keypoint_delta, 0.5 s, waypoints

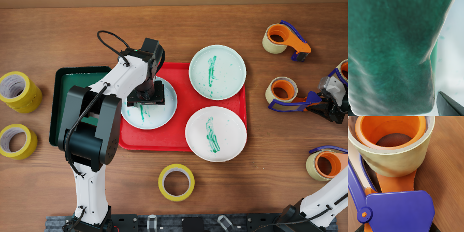R 418 852 336, -63 71 32, 47 2 88, 40. L -98 864 344, -1 100 -4, 100 1 4, 65. Camera 890, -1 94 33, 100 2 0

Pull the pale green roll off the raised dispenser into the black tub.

R500497500520501537483499467 L500490501507500506498502505
